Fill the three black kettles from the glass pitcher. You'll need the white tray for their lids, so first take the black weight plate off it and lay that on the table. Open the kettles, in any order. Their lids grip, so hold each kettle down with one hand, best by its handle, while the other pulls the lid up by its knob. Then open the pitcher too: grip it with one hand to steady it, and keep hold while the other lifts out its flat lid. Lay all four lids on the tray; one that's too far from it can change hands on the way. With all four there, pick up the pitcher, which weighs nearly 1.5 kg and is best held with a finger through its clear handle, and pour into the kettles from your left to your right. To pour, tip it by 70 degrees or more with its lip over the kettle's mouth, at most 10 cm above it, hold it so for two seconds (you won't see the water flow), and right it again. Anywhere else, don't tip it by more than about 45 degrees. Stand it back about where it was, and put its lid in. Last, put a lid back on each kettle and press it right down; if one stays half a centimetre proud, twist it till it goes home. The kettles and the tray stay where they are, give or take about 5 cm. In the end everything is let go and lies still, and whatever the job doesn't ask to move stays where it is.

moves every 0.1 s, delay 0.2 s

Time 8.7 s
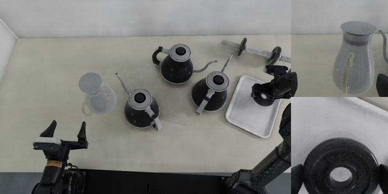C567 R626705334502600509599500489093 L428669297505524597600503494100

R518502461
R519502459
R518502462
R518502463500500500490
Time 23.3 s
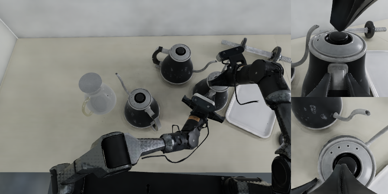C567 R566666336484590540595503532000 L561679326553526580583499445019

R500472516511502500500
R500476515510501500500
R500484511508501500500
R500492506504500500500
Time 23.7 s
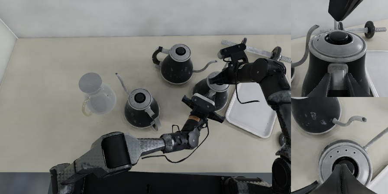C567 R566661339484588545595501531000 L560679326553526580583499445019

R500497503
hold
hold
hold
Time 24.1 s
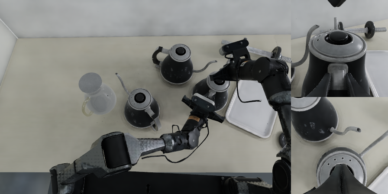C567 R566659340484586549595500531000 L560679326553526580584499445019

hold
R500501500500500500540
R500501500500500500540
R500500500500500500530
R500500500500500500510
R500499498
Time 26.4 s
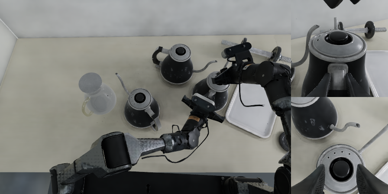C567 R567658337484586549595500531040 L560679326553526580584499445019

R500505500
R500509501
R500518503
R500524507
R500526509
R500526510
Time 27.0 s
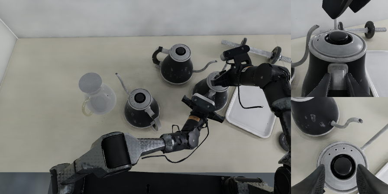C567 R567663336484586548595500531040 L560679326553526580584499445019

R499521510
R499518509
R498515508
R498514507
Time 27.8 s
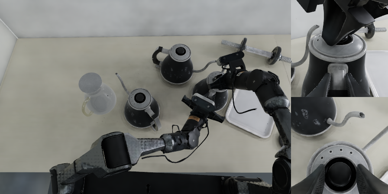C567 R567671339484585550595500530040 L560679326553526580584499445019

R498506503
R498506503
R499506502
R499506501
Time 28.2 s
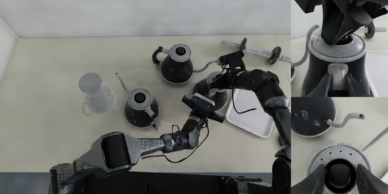C567 R567671340485585551595499530040 L560679326553526580584499445019

R499505499498500500460
R500505499498500500460
R500505498498500500472
R501505498498500500472
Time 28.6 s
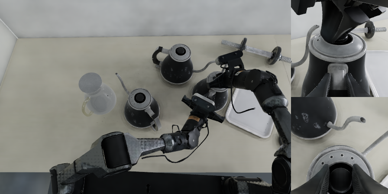C567 R566671340484585551595499531029 L560679326553526580583499445019

R501504498498500500472
R501503498
R500502498
R500501498
R501500498
R501498498
R501497498
R500495498
R500493498
R500491498
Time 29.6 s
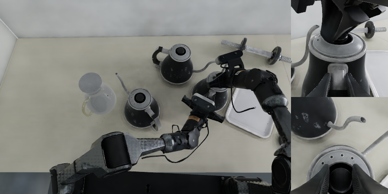C567 R566671340484585550595500531029 L560679326553526580583499445019

R500489499
R500487499
R500485499
R500477499
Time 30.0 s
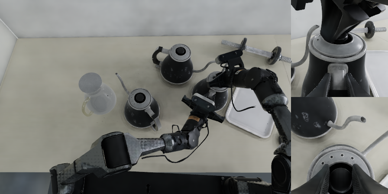C567 R566671340484586549595500531029 L560679326553526580583499445019

R500469498
R500460498
R500452499504500500490
R499453501506499500490 L499500504
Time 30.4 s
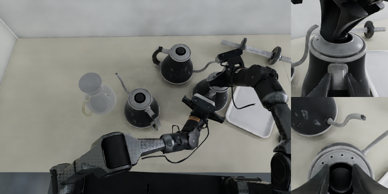C567 R567671339485588544595501530029 L561679325554526580583499444019

R498458503508500501490 L497500506
R499471502507500500490 L498500506
R500478502506500500490 L498500505
R501478502507500500490 L498500504
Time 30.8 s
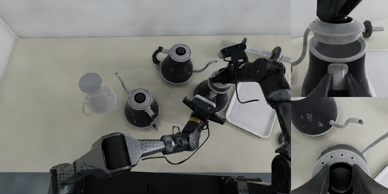C567 R567664339484588544595502531029 L561679325554526580583499444019

R501478503507500500490 L499500503
R500482503506500500490
R500488502504500500490
R500494501
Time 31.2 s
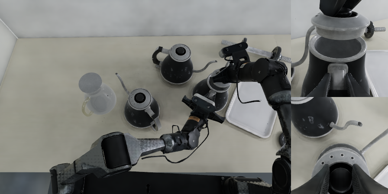C567 R567660339484586548595500531029 L561679326554526580583499445019

R500498501
hold
hold
hold
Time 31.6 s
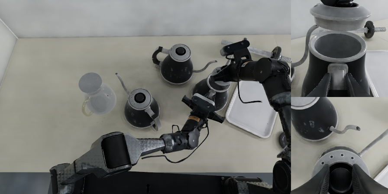C567 R567659340484586549595500531029 L561679326553526580583499445019

R505499501
R511499501
R525498502
R536498502499500500490
R530499501
R530506501
R533512500497499500490
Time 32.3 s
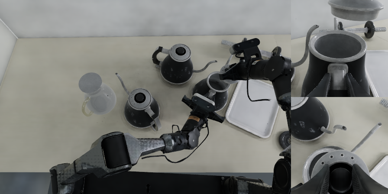C567 R577656340486585551595498530029 L561679326553526580583499445019

R540515501496500500490
R530513500497499500490
R526520501497499501490
R526527501497498501490
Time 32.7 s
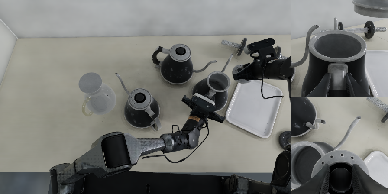C567 R588659341487586550596498529029 L561679326553526580583499445019

R530534501497499501490
R523530500497499501490
R521534500
R520538500
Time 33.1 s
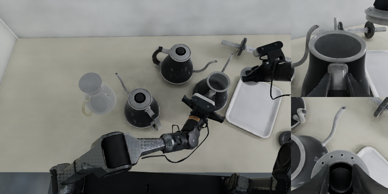C567 R597665341486586549595498531029 L561679326553526580583499445019

R522545500497500501490
R517537499497500501490
R516538498
R515541498
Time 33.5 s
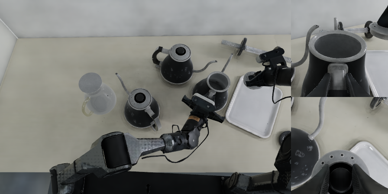C567 R603675341486587547595498532029 L561679326553526580583499445019

R517547498
R513539497
R511540497498500501490
R510541497
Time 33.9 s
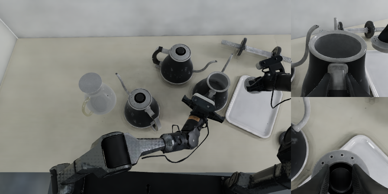C567 R608686341486587547595498532029 L561679326553526580583499445019

R510543496
R508538495497500501490
R504532495
R502528496
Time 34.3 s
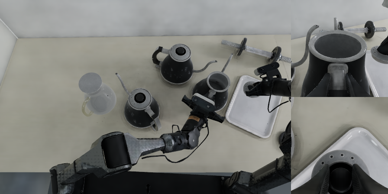C567 R611697341486587547594498533029 L561679326553526580583499445019

R500526495
R499523495
R499520494
R499519494
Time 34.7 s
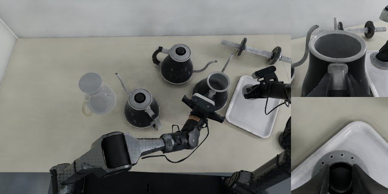C567 R612702342486587547594497533029 L561679326553526580583499445019

R498518494498500502490
R498519494498501502490
R498518493498501502490
R498515493497501502490
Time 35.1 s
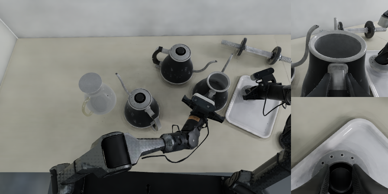C567 R612705342486587547594497533029 L561679326553526580583499445019

R498512493497500502490
R498510494498500502490
R498510494498500502490
R498509494498501502490
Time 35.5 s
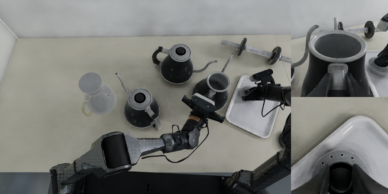C567 R612707342486587547594497533029 L561679326553526580583499445019

R498509493497501502490
R498508494498501502490
R499505496
R499503498
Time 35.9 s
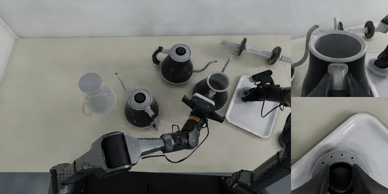C567 R611709341485588546594498533029 L561679326553526580583499445019

R499502498
R499502498
R500502498
R500502499
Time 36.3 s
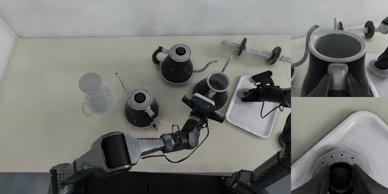C567 R611709341485587546595499532029 L561679326553526580583499445019

R500502499
R500501499
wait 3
R500501499499500500514 L500499500500500500529
R500501499499500500514 L500498500500500500529
R500500499499500500512 L500497499501500500523
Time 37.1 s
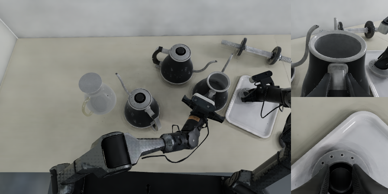C567 R611709341485587546595499532029 L560680326553526580583499445024

L502488497
R499494500 L504482496503501499500
R499489500 L504481496503501499500
R499476498 L502480492503502499500
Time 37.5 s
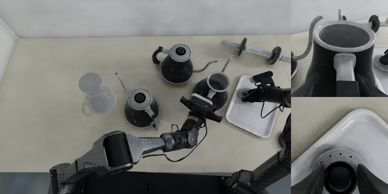C567 R612709340486588545595499531041 L559684327551530581585499447046

R500462497 L500478487503502498500
R497450497501498500500 L495475479503502498500
R495444497501497500500 L491470471504502497500
R494453498501497501500 L493469471504502496500
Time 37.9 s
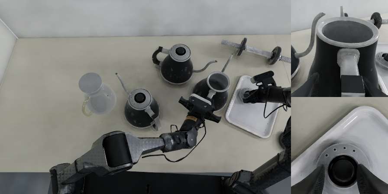C567 R612703338485589543594500533041 L557685326550532581585501447046

R487457497500496501500 L494469473503501494500
R479458496500495501500 L494470477501500492500
R473455496500494501500 L493470477500499490500
R478463499501495501500 L495472482501499491500
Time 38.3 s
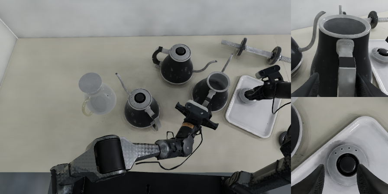C567 R608690335482590539593502538041 L552682318551532580585498447046

R476465498500495501500 L494473482500499489500
R472464497500495501500 L491473482498498487500
R467459496500495501500 L489473480496498484500
R473466498501496501500 L493473483498499487500
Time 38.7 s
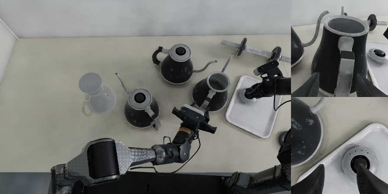C567 R601683333479591536590504542041 L549681315551532580586490450046

R472468498501496501500 L492473483498498487500
R469468497501496501500 L489473482498498486500
R464464496500496500500 L486473480496498484500
R471469497501497500500 L490475484498499487500
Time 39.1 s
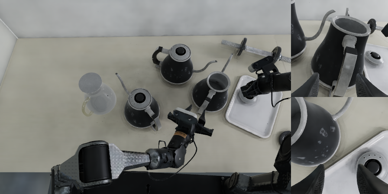C567 R592675332476591533588506547041 L545679311551532580586477454046

R469472497501497501500 L490475484498499487500
R465474496501496501500 L488475483498498486500
R458472496501495501500 L484474481496498484500
R467476497502496501500 L489476485498499487500
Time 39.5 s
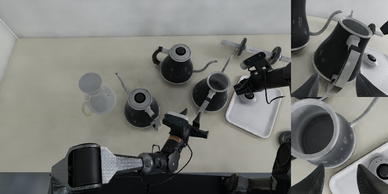C567 R581669331474592529586508551041 L539677306551532580584463461046

R467478497502497501500 L488477486498499487500
R464479497502497501500 L485477485497498486500
R457478496503496501500 L482477483496498485500
R466480497503497501500 L488478486498499487500
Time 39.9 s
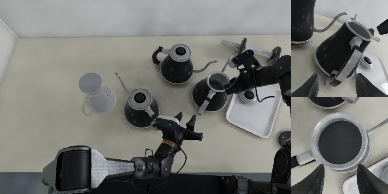C567 R570665330473592527584509554041 L533675303552532579581451467046

R466481497503497501500 L487479487498499487500
R462482496503497501500 L484479486497498486500
R456481496504497501500 L481479485496498485500
R466482498504498501500 L487479488498499487500
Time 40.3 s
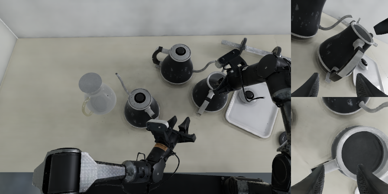C567 R558664328472593524581509558041 L527674300552532579576440475046

R466483499505498501500 L486481488498499487500
R463483500506498501500 L484481488498499486500
R455483499507497502500 L481482486496498485500
R466483501507498502500 L487482489498499487500
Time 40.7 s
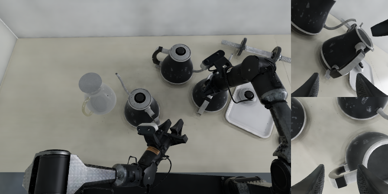C567 R548663326472593523579509560041 L522673298552532579570432481046

R465483501506499502500 L487483490498499487500
R462484500506499502500 L485484491498499486500
R455485499506498502500 L481484490497498485500
R465488501505499503500 L487484492498499488500
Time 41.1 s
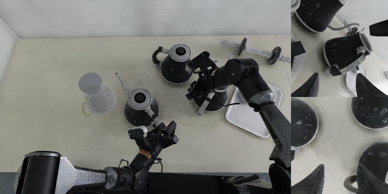C567 R537661325472593525577507563041 L515673296553532579563423489046

R465489500505499503500 L488485493498500487500
R461489500505498503500 L486487494498499486500
R454488498506498502500 L483489494496499484500
R464488500505498503500 L490487495499500487500
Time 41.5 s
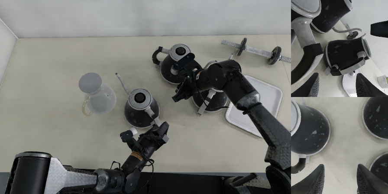C567 R526661323471592526576505565041 L509673295552532579554416498046

R464488499505499503500 L491488497499501487500
R461489498505498503500 L490489499499500486500
R454489496505498503500 L487491500498500484500
R464489498505499503500 L492489500499500487500
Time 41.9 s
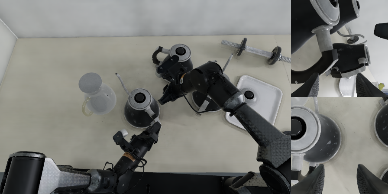C567 R514661322471592527574503568041 L504675294553532579544411506046

R467488498505499503500 L493489501500500488500
R469488498504499504500 L494489502500501489500
R469488499504499504500 L494490503500501489500
R471489498504499504500 L496490502500501490500
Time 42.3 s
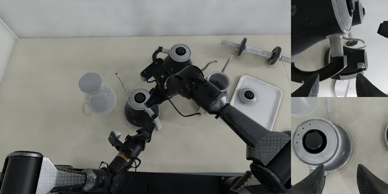C567 R504661321471592528572501569041 L499677296553531579535407513046

R475488499504499504500 L498489501501501491500
R479488499504499504500 L499488500502501492500
R482488500503499504500 L500487500503502493500
R484488500503500504500 L501487500503502494500
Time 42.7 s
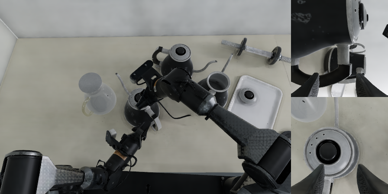C567 R497661320471591529571500570041 L496678297553531579528406518046

R484488500503500504500 L501488500503502494500
R485489499503500503500 L501488499503502494500
R485489499503499503500 L501488499503502494500
R487489500503499504500 L503488499504503496500
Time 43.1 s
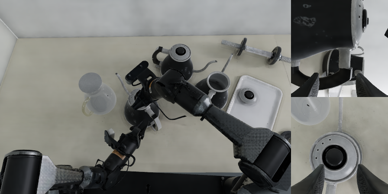C567 R494661319471591530571499571041 L495678298553530579523405521046

R491489500502500504500 L504488498504503497500
R492488501502500504500 L505488498504503497500
R493488501502500504500 L505488498504503497500
R493488501502500504500 L505488498504503497500
